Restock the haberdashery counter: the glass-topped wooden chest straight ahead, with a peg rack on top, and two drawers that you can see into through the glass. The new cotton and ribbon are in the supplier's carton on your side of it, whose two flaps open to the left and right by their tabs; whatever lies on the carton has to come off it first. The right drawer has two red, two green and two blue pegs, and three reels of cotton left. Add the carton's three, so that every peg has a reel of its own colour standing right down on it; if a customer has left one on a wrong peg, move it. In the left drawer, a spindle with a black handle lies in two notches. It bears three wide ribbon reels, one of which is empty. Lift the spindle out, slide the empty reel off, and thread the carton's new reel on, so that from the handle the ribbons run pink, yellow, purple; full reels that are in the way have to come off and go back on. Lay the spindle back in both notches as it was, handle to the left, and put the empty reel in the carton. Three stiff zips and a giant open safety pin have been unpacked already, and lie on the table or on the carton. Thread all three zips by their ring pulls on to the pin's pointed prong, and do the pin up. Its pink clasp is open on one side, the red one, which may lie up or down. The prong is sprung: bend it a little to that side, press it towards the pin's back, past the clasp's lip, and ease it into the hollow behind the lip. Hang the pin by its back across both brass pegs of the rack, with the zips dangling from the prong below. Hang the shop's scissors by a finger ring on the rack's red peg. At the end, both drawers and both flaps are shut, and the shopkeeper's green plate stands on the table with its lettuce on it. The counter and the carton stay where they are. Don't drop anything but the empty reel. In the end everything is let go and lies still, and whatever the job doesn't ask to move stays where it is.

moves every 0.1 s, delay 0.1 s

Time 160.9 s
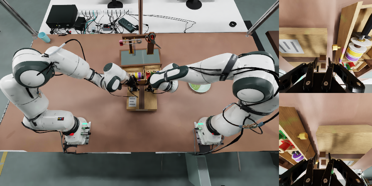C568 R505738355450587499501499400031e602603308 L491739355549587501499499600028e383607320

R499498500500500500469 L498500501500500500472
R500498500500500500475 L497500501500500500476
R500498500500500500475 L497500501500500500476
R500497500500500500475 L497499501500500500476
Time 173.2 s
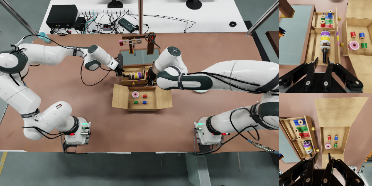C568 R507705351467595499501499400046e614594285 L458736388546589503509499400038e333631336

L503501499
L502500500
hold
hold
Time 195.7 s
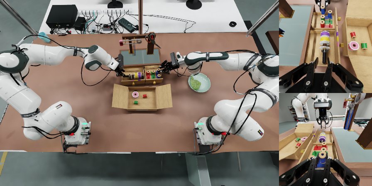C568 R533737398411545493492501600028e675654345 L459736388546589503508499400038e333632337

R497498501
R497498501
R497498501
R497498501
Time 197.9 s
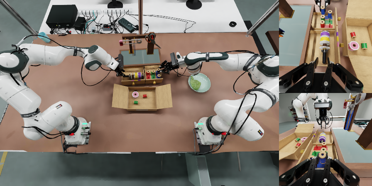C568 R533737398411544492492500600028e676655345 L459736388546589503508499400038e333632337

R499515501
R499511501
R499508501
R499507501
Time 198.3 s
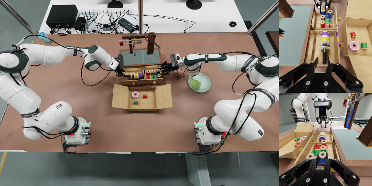C568 R533740398410543492492501600028e676658346 L459736388546589503508499400038e333632337

R498507501502499498514
R498507501502499498508
R498507501502499498508
R499506501
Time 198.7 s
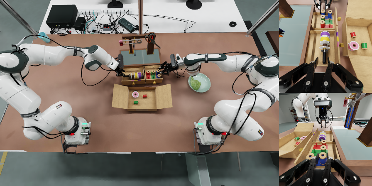C568 R533741398410543492492501600035e676658346 L459736388546589503508499400038e333632337

R501486501
R503466501
R498458492501501493500
R492454483501502486500
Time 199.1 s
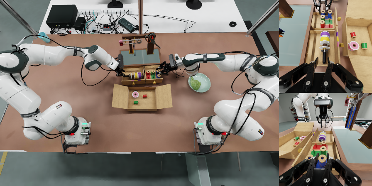C568 R530740398410543492491499600035e673657347 L459736388546589503508499400038e333632337

R487462470501503478505
R485476458500503471505
R493492462500502472505
R495499463501503470500
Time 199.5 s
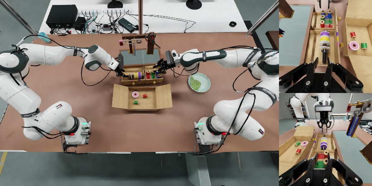C568 R522727392415552494492499600040e666642345 L459736388546589503508499400038e333632337

R496501466501504470500
R502502474501505475500
R500502473502506474500
R499504472502506473500
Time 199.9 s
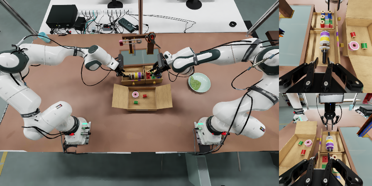C568 R514725380429571494492500600041e644619338 L459736388546589503508499400038e333632337

R504506479501506477500
R501504478502506475500
R498501478502507474500
R495499477501507473500
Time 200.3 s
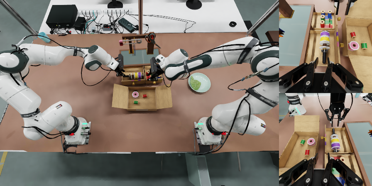C568 R509727370445583495494501600041e626608326 L459736388546589503508499400038e333632337

R490494477502507473500
R489492477503507473500
R488493477503507474500
R488497476502507474500
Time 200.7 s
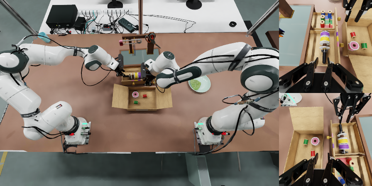C568 R502727359468595498496500600041e610603315 L459736388546589503508499400038e333632337

R487500476501507474500
R492500487500507480500
R488504487499507480500
R486508486498507478500
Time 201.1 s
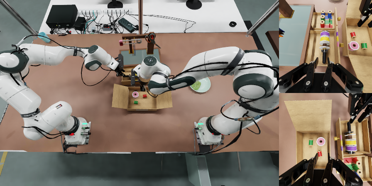C568 R497726349487599501499499600041e602605312 L459736388546589503508499400038e333632337

R488510491498506482500
R482512486498506481500
R480514484499506479500
R486511490499506482500
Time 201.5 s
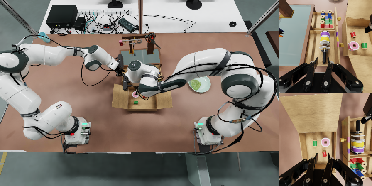C568 R491728341509600500501500600041e591612314 L459736388546589503508499400038e333632337

R481513487499506482500
R481515487499506482500
R485513491500506484500
R484516492500506488500
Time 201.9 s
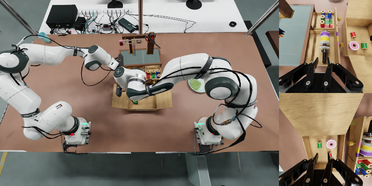C568 R486732333523597499503501600041e580621316 L459736388546589503508499400038e333632337

R487516494501505491500
R490514497501505493500
R494511499501504494500
R498505503501504495500
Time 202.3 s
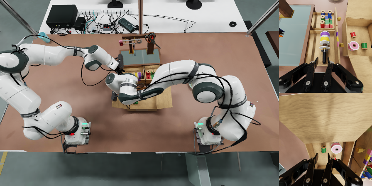C568 R480738328530595498504501600041e571631315 L459736388546589503508499400038e333632337

R502504506501504496500
R505504508502504496500
R507504509502504497500
R507505508502503497500
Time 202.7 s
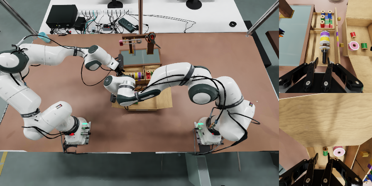C568 R479741326532595497505502600041e568635315 L459736388546589503508499400038e333632337

R507504508502503497500
R507504508502503497500
R507505509502503498500
R507503510502503498500
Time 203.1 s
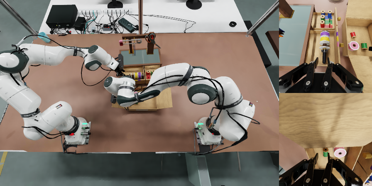C568 R479743325533594497505502600041e568636315 L459736388546589503508499400038e333632337

R506501510502503498500
R506499510502503498500
R505498510502503499500
R505497510502503499500
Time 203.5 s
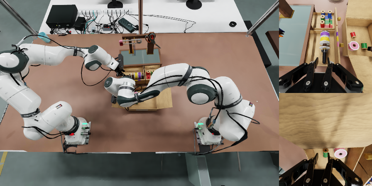C568 R480744325533594497505502600041e567636315 L459736388546589503508499400038e333632337

R505497510502503499500
R505497509502503499500
R504497506
R504496503
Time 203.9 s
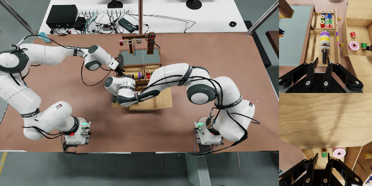C568 R480744327533594498507500600041e567637315 L459736388546589503508499400038e333632337

R503496501
R503497500
R503497500
R502498499
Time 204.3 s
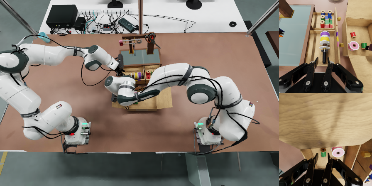C568 R481744328534594498508500600041e568637315 L459736388546589503508499400038e333632337

R502498499
R501498499
R501499499
hold
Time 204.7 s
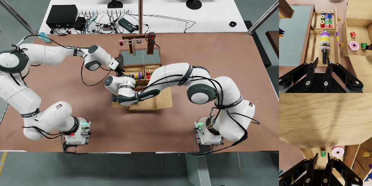C568 R481744328534594498508499600041e568636315 L459736388546589503508499400038e333632337

hold
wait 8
R501504500
R503509500
R506519499
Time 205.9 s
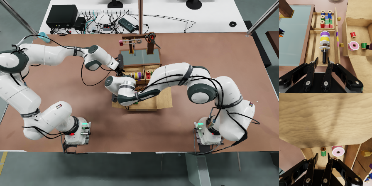C568 R481744328535594498507500600041e568636316 L459736388546589503508499400038e333632337

R508528499
R507528499
R506525500
R502519500
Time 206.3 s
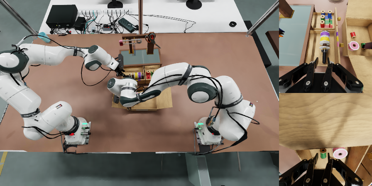C568 R484750327535594498507500600041e568636317 L459736388546589503508499400038e333632337

R499515501
R497511501
R496510502
R496509502
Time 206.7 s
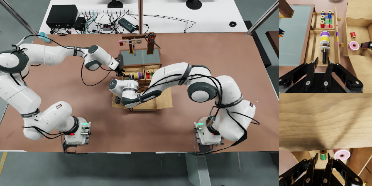C568 R486752327535594498507500600041e569636317 L459736388546589503508499400038e333632337

R496509502
R496508502
R495508502
R495508502
R495508502
R496508502500500501460
R496506502500500500460
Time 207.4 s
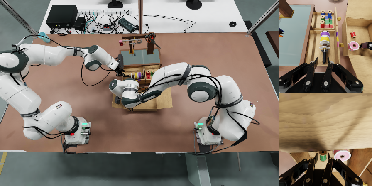C568 R486753327534594498507500600040e569636317 L459736388546589503508499400038e333632337

R497504501500500500460
R497501501500500500473
R497501500500500500473
R497501500500500500473
R497485500
R498470500
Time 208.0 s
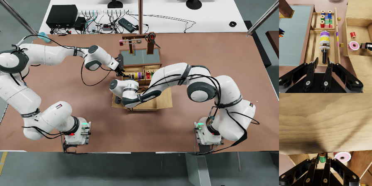C568 R485754328534594498507500600027e569637318 L459736388546589503508499400038e333632337

R502455502500498503490
R508443502500496506490
R518436505500492512490
R529435508499489518490
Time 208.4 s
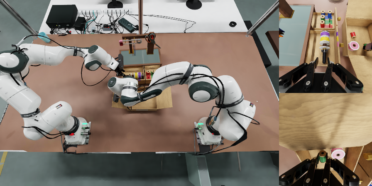C568 R481746329529596499506499600027e571633317 L459736388546589503508499400038e333632337

R541440511499488521490
R553446513499488522490
R561454515499488521490
R565461516499488520490
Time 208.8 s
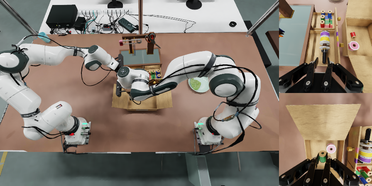C568 R483729335505600499495501600027e588616317 L459736388546589503508499400038e333632337

R565469517500489519490
R563475518500490519490e554454436
R562482519501491518490
R560485521502491517490
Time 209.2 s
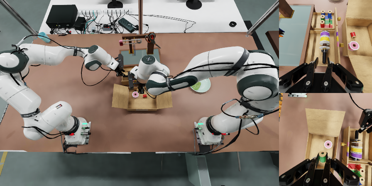C568 R494719342481598492483505598027e606602308 L459736388546589503508499400038e333632337

R560488523502492516490
R559490525502492516490
R547495518503495510490
R546497518501494511490
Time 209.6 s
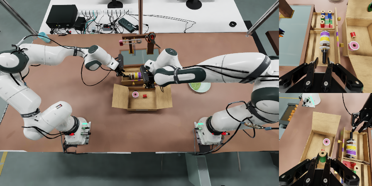C568 R506715349462592487473503596027e613596296 L459736388546589503508499400038e333632337

R545497517498493512490
R539497514498494511490
R543498519497494513490
R544498519496493515490
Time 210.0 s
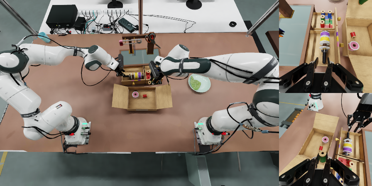C568 R516714356451585482466501594027e615595293 L459736388546589503508499400038e333632337

R538499513496494513490
R539500516495494514490
R538502516493493516490
R530504512493494515490
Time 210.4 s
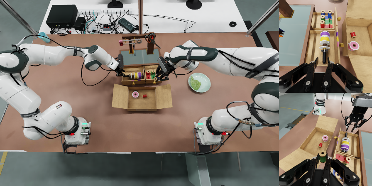C568 R526714362443578474459500591027e618595297 L459736388546589503508499400038e333632337

R530506517491494517490
R528507521490493519490
R522505519491494517490
R525509522491493518490
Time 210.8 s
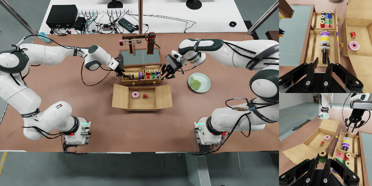C568 R537716368433565463452501588027e623598308 L459736388546589503508499400038e333632337

R528513522490492518490
R525512518491492516490
R526516520491492516490
R526519521491492516490
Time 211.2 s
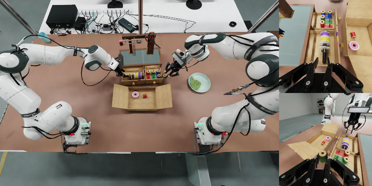C568 R544720374429553454447501584027e629604322 L459736388546589503508499400038e333632337

R525519520491492515490
R524524520493494513490
R523528519494495511490
R522531517496496509490
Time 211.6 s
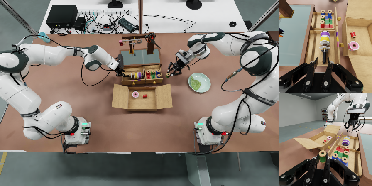C568 R552729380427541446441502581027e635616337 L459736388546589503508499400038e333632337

R518532514497497507490
R514530511498498506490
R511525508499499505490
R507513504500499504490
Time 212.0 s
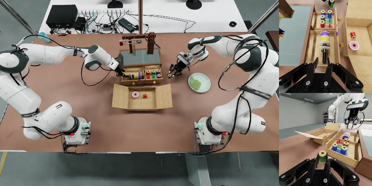C568 R558741384426536443440502580027e639628346 L459736388546589503508499400038e333632337

R504509502500499504490
R503506500501499503490
R502506499501498502490
R502504499
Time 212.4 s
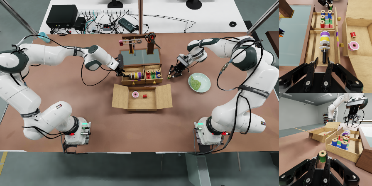C568 R559747385426535443439502580027e640633350 L459736388546589503508499400038e333632337

R501504499
R501504499
R500505499
R500503499
